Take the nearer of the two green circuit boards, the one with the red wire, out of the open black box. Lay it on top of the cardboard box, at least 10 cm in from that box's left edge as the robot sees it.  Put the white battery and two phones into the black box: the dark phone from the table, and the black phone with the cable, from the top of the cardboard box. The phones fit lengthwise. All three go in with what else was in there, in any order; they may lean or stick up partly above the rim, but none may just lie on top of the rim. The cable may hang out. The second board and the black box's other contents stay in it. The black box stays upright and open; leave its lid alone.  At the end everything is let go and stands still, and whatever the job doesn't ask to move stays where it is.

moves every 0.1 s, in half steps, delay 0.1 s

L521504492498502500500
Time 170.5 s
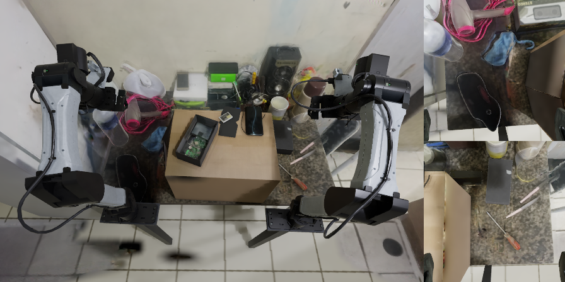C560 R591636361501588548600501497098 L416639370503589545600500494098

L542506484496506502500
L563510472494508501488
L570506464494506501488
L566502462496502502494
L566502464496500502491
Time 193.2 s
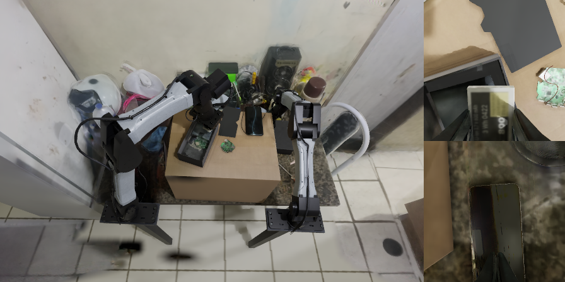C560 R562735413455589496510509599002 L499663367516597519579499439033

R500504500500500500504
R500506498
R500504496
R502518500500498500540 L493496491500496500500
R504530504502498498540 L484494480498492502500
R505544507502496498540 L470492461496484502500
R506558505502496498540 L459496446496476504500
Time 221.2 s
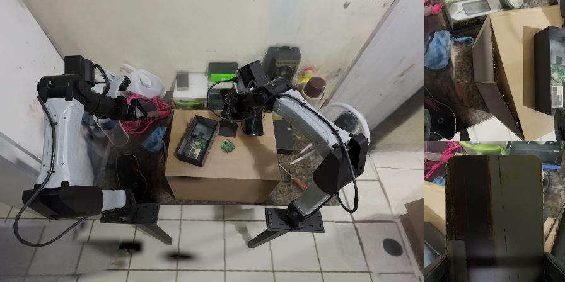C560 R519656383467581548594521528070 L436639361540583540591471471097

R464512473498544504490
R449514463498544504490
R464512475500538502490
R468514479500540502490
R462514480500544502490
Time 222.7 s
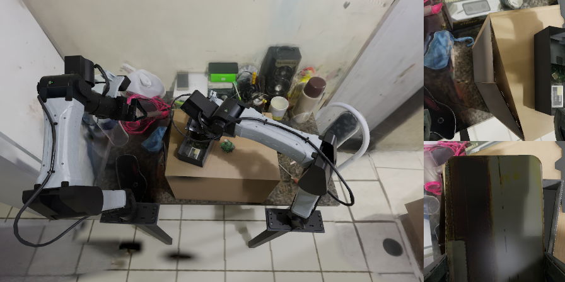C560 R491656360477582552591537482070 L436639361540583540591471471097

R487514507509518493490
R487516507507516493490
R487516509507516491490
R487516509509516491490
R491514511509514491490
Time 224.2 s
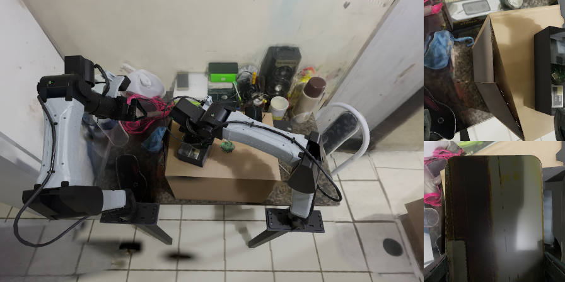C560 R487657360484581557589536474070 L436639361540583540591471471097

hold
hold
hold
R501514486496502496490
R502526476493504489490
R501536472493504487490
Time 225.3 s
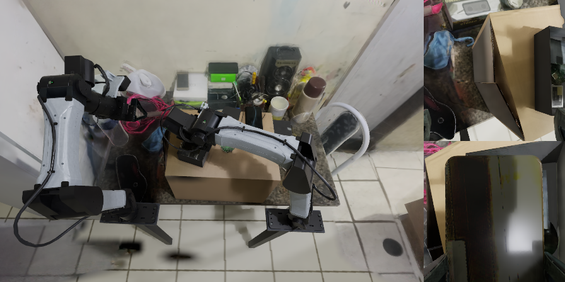C560 R486663356489583555590531471070 L436639361540583540591471471097

R510540499497502492490
R508530499497502494490
R508526499
R508524499
R508524499499500494514
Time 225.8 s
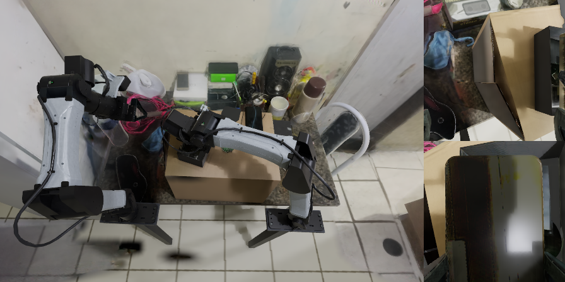C560 R485665356490583555590531470070 L436639361540583540591471471097

R508524499499500494509
R506520499498500496505
R504516496
R502510498
R504508496
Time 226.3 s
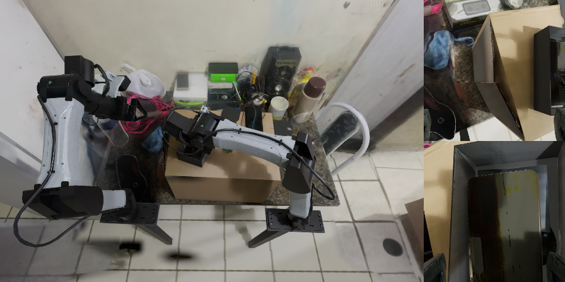C560 R486667356491583556591530470079 L436639361540583540591471471097

R504508496
R502496498
R500482498
R502460498
R498440500
R520420504500496504500
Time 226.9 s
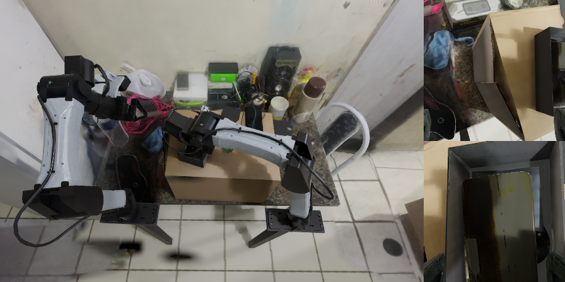C560 R488666355495584554592525469079 L436639361540583540591471471097

R542410506497494506500
R563428518494490503500
R573430533495490506500
R579442538494486503500
R581464532490482497500
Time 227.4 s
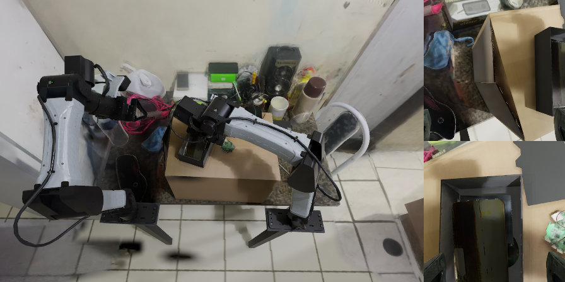C560 R498657359496586551593522470079 L436639361540583540591471471097

R582480528486480495500
R580484528486478495500
R580482526486476495505
R578484525488476495505
R576486525488476495500
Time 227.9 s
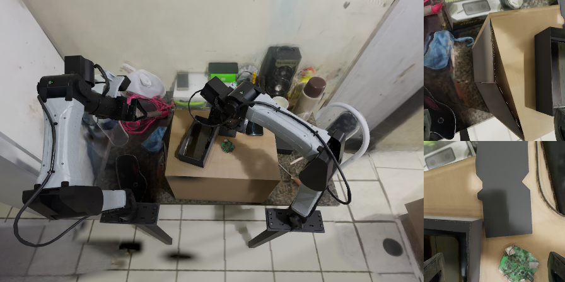C560 R515657367499590543596513474082 L436639361540583540591471471097

R574492525488476495500
R576496525488476495500
R572498523488474495500
R547490512492478499500
R537492510494480501500
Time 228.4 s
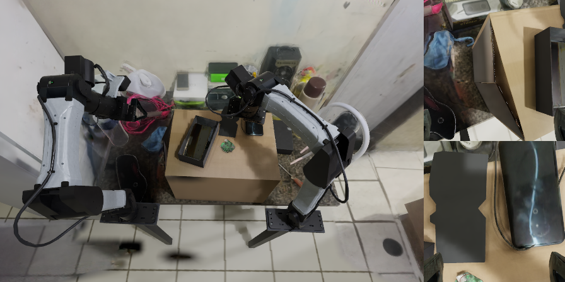C560 R532660375503594534598503482083 L436639361540583540591471471097

R535496507496482502500
R539498512496484502500
R531492513498486502500
R523488514500488504500
R513488509502490504500
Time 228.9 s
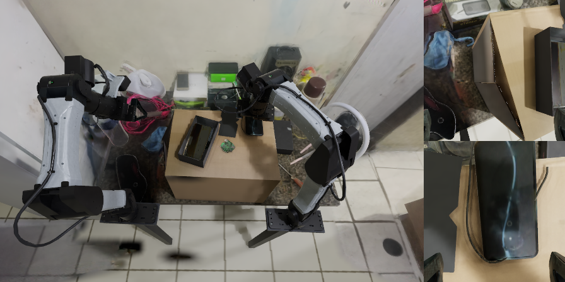C560 R540663377504596529599499489083 L436639361540583540591471471097

R511490509502492504500
R509492509500492504500
R511492511501494506500
R511494511501494506500
R511498511500494504500
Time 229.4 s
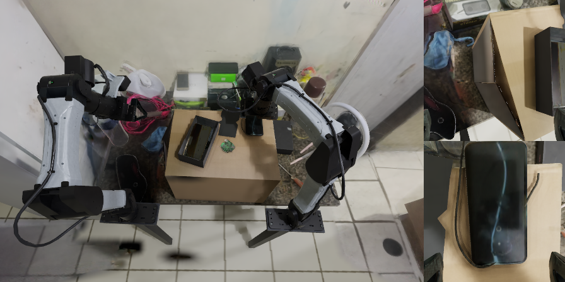C560 R543664378504596528600498492083 L436639361540583540591471471097

R507494511499494506500
R503492508501496506500
R499492508501496506500
R497492506501496506500
R495492506501498506500
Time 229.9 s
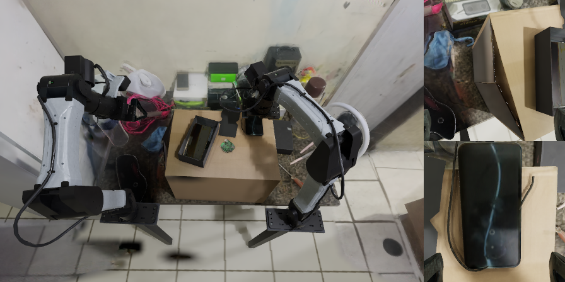C560 R544665378504596527600497494083 L436639361540583540591471471097

R497492506501498506500
R497492506501498506500
R497492506
R496492504
R496492504
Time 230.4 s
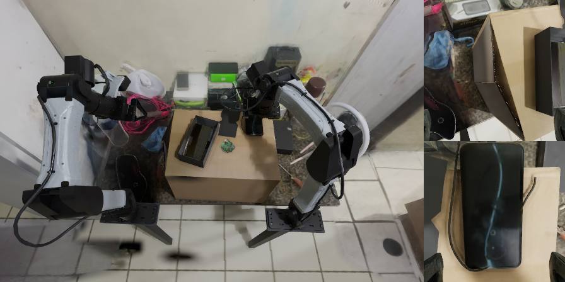C560 R544665378502596526600499495083 L436639361540583540591471471097

R498492504
R498492504
R500492504
R500492504
R500494502
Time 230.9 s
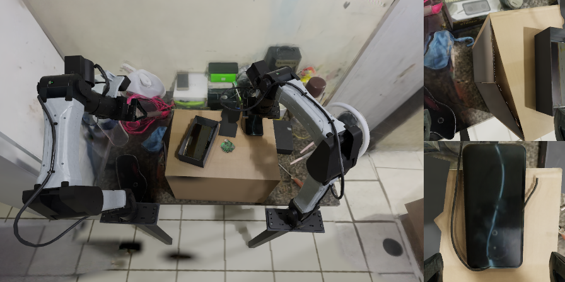C560 R544664379501596527600500495083 L436639361540583540591471471097

hold
hold
hold
R501514510
R502530518
R504552524
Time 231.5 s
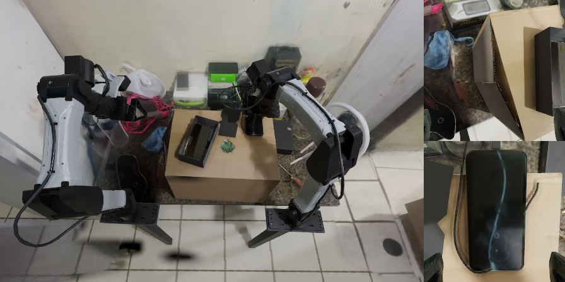C560 R543663381500596530600502495083 L436639361540583540591471471097

R506576521492500495500
R509592515489500493500
R509592513487500493500
R510578501489500493500
R509570493488500495500
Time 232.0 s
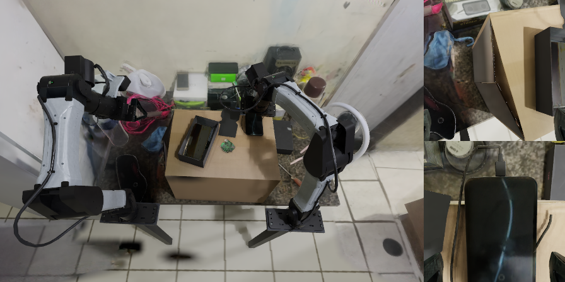C560 R543673388500594533600502494083 L436639361540583540591471471097

R509558485488500495500
R509550485490500495500
R507542485490500495500
R508536483490500495500
R507532485490500495500
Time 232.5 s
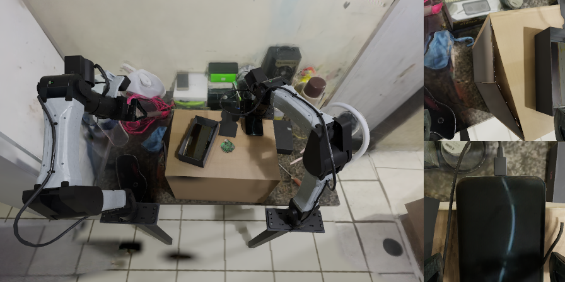C560 R543677388500595532600502494083 L436639361540583540591471471097

R507532485490500495500
R507530485490500495500
R507530485490500495500
R505526488492500497494
R505518492494500497494
R502508496498500498488
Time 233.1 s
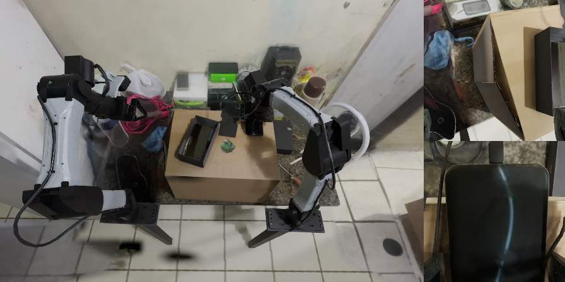C560 R544680387501596529600501494079 L436639361540583540591471471097

R500504498498500500488
R500504498498500500488
R500504498498500500488
R500504498498500500494
R500504498498500500494
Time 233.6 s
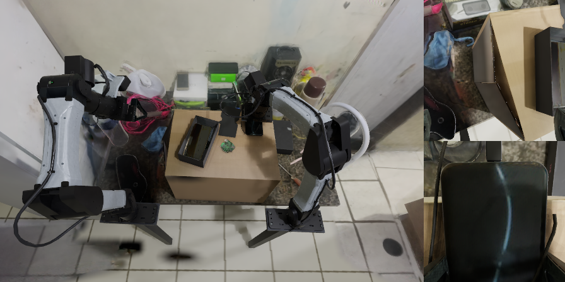C560 R544680387501596529600500494071 L436639361540583540591471471097

R500480498498500500494
R500458498500500500504
R486422497503506508500
R470388497512512517500
R440388498520514524500
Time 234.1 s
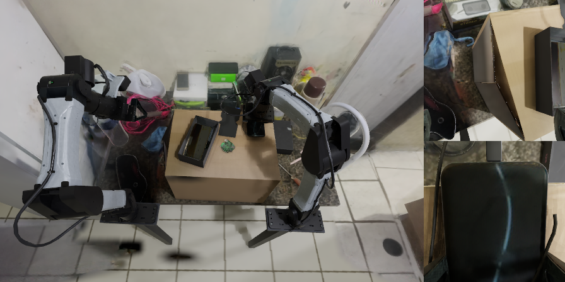C560 R545678384503597523600498493072 L436639361540583540591471471097

R419404490522514524500
R406418473520512524500
R430424479518512520500
R434422480520514522500
R430418477522516522500
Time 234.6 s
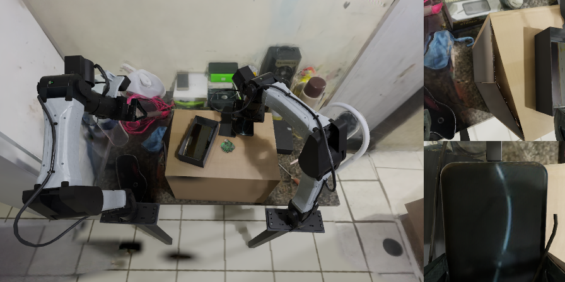C560 R532671380498597526599506488072 L436639361540583540591471471097

R414416470524516524500
R435416482524514522500
R439416484524516522500
R435414484526518523500
R418412476528518525500
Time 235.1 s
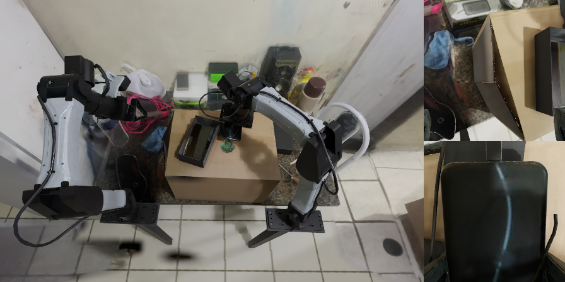C560 R520669374494596528598512483072 L436639361540583540591471471097

R435420484524516522500
R437424488524516524500
R431428487524518524500
R416430478524518524500
R433436486520514520500
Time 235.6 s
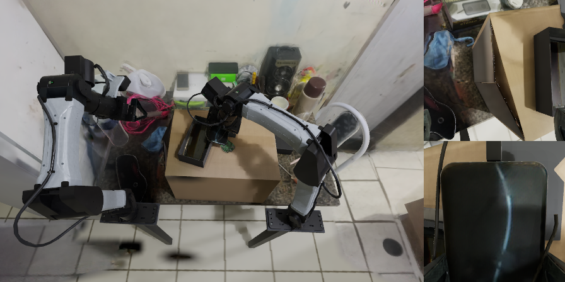C560 R507665367488593534596520478072 L436639361540583540591471471097

R440446492518516520500
R446452497516516518500
R442452493516514518500
R444450493516512518500
R454450496516512518500
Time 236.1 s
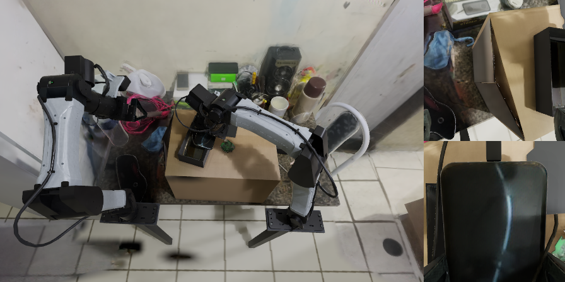C560 R496664363485592537593525474072 L436639361540583540591471471097

R464448501517510516500
R468448503517508516500
R470448503517508516500
R470450503515508513500
R468450501515506513500
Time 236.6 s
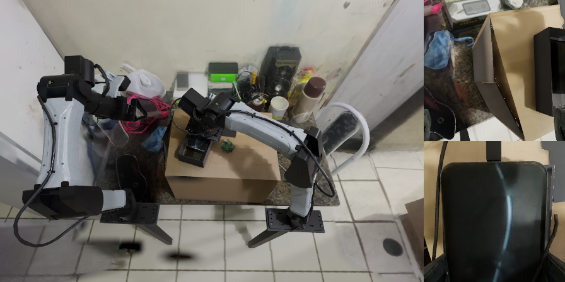C560 R491664361484591539592528472072 L436639361540583540591471471097

R470450501515506513500
R474452500515506513500
R478450502515506513500
R482450504515504513500
R483450506513504513500
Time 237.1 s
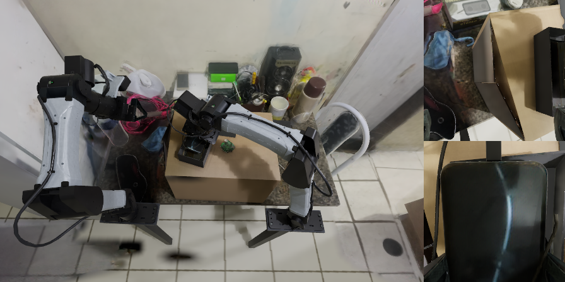C560 R489664360484590540591529471072 L436639361540583540591471471097

R485452507513504511500
R485452507513504511500
R485452507513504511500
R489460505511502509500
R496470504507502507500
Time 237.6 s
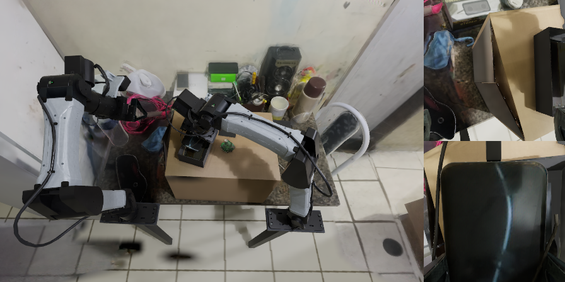C560 R487661360482588543590533471072 L436639361540583540591471471097

R500478502506502505500
R500482500
R500486498
R500488498
R500488498
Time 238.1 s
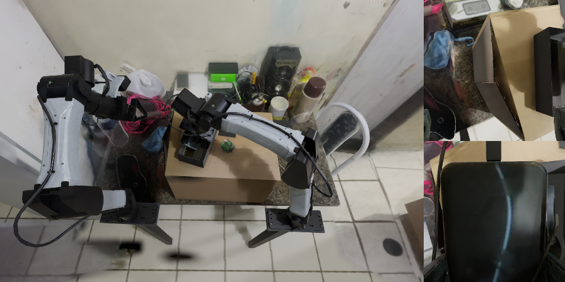C560 R487659361481587545589534470072 L436639361540583540591471471097

R502488498
R502490500
R500494500
hold
hold
hold
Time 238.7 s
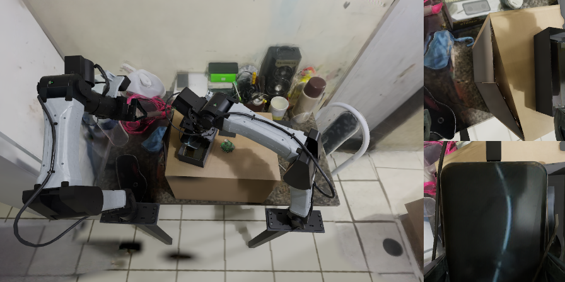C560 R487658361480586546589536471072 L436639361540583540591471471097

R505516490495498493500
R508532481491496487500
R506544476491494485500
R504554476491496485500
R504562480491496485500
R503568486491498487500
R503564486493500489500
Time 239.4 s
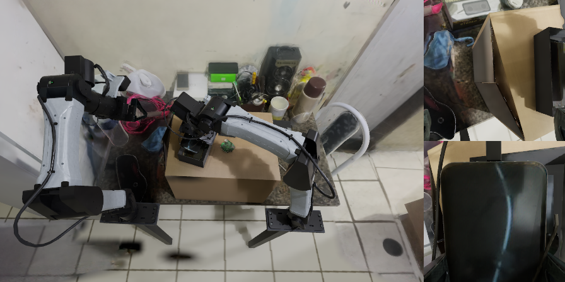C560 R486660358481588544590533472072 L436639361540583540591471471097

R504562482493500489500
R505552484493500489500
R509540489495500489500
R511536493495502491500
R511536493495502489500
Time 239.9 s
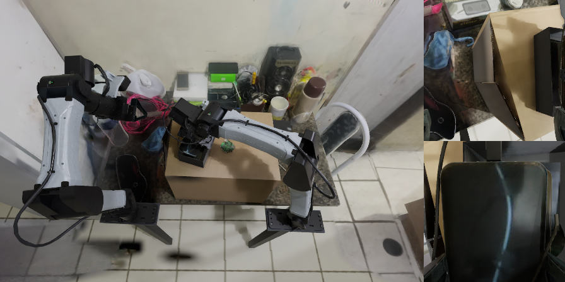C560 R485664357482588544591533473072 L436639361540583540591471471097

R511534493495502489514
R511534495495500489507
R511532495495500491500
R509528495495500491500
R504520496497500494500
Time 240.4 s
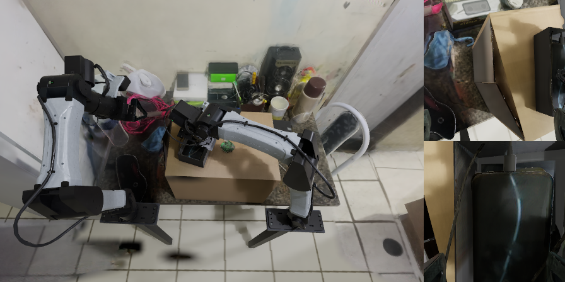C560 R486666356484589543591530472079 L436639361540583540591471471097

R502514498
R500514498
R500502500
R498488500
R496462502
R496438502
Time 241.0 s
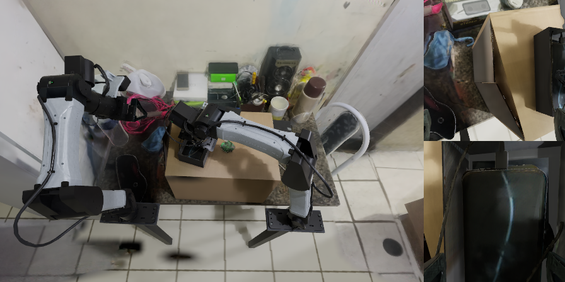C560 R487667356487590541592526471079 L436639361540583540591471471097

R520416500503498508500
R545406496503496508500
R568414498505494509507
R578408505507492515507
R588422506507492515500
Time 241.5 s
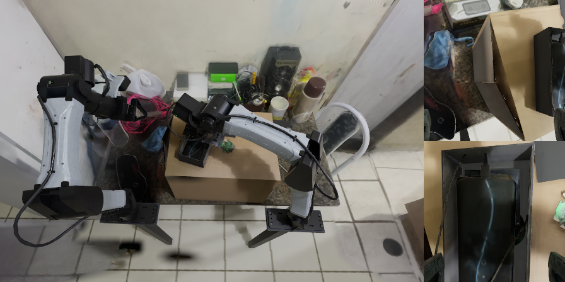C560 R494657354488590541593525472083 L436639361540583540591471471097

R596430503505488511506
R602430500503484506506
R599416499503482506508
R593410493503480506505
R565420494503480508505
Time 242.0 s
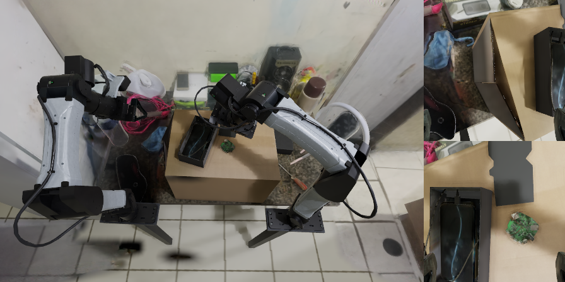C560 R516643355485589543593528475094 L436639361540583540591471471097

R543426496505482511500
R521446494505486511500
R507462495505490511500
R503470494503492510500
R502470496503494510500
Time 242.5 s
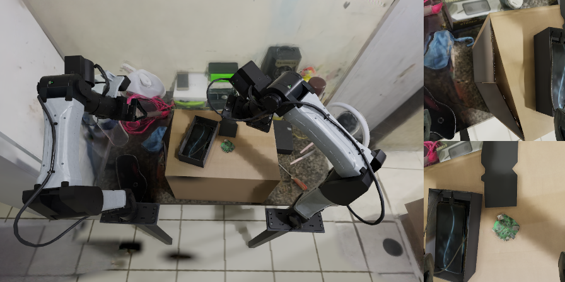C560 R522637355482589542594528481097 L436639361540583540591471471097

R504470496503496508500
R504470496505496509500
R504476498503498508500
R502484498503498506500
R500492500
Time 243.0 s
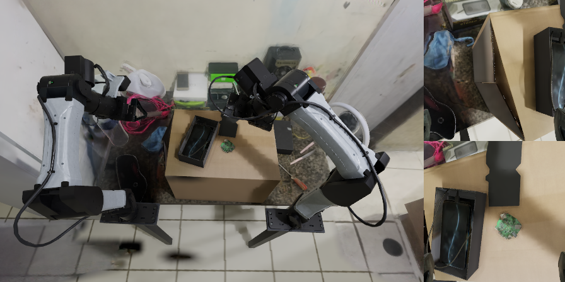C560 R523634354478588543593532483097 L436639361540583540591471471097

hold
hold
hold
hold
hold
hold
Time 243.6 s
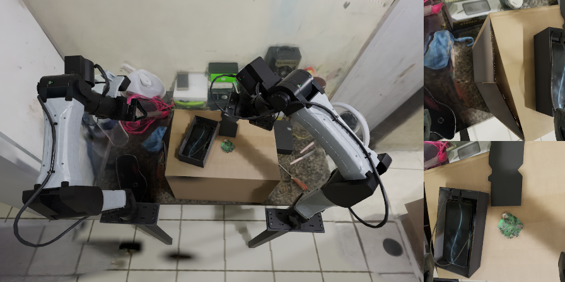C560 R523633354477587543593533484097 L436639361540583540591471471097

hold
hold
hold
hold
hold
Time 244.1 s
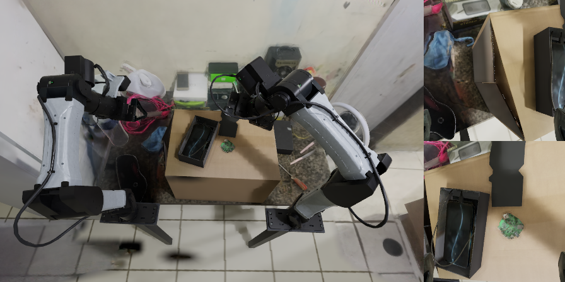C560 R523633354477587543593533484097 L436639361540583540591471471097

hold
hold
hold
hold
hold
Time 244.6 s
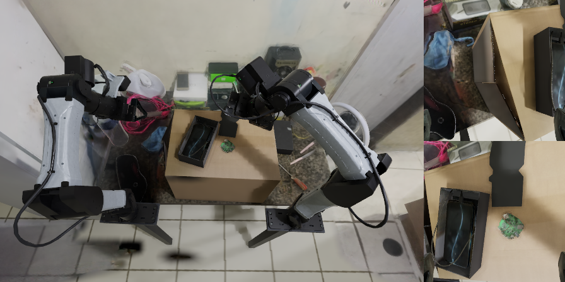C560 R523633354477587543593533484097 L436639361540583540591471471097

done
